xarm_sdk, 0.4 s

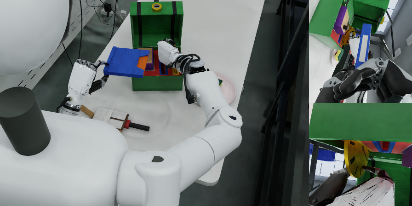R 678 -148 110, 90 -18 -40, 13 98 -13, 7, tips 10 112 189, 8 153 198, -6 116 148, -24 121 145, -43 126 152. L 457 41 196, 70 -70 -11, 21 6 98, 21, tips 36 107 187, 39 161 196, 43 120 148, 60 122 142, 74 130 132. Camera -249 -266 938, 62 13 -77, 21 -98 0
right.set_servo_cartesian([678.3, -148.0, 110.0, -161.8, 65.2, -171.1])
right.set_gripper_position(66)
right.move_thumb(9.6, 112.1, 188.7)
right.move_index(7.6, 152.8, 197.8)
right.move_middle(-6.4, 116.2, 148.2)
right.move_ring(-23.9, 120.9, 145.1)
right.move_little(-42.5, 125.7, 151.5)
left.set_servo_cartesian([457.4, 41.2, 195.6, 96.2, 11.0, 46.3])
left.set_gripper_position(187)
left.move_thumb(36.5, 107.3, 187.5)
left.move_index(39.2, 160.8, 195.8)
left.move_middle(43.0, 120.0, 148.4)
left.move_ring(60.2, 121.6, 142.1)
left.move_little(74.4, 130.1, 131.7)

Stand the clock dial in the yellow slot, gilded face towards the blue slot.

right.set_servo_cartesian([678.4, -148.2, 109.0, -161.8, 65.2, -171.1])
right.set_gripper_position(224)
right.move_thumb(9.6, 108.3, 189.5)
right.move_index(7.9, 157.6, 199.5)
left.set_servo_cartesian([457.3, 41.1, 195.5, 96.2, 11.0, 46.3])
left.set_gripper_position(0)
left.move_thumb(36.4, 106.5, 187.6)
left.move_index(39.1, 160.6, 195.8)
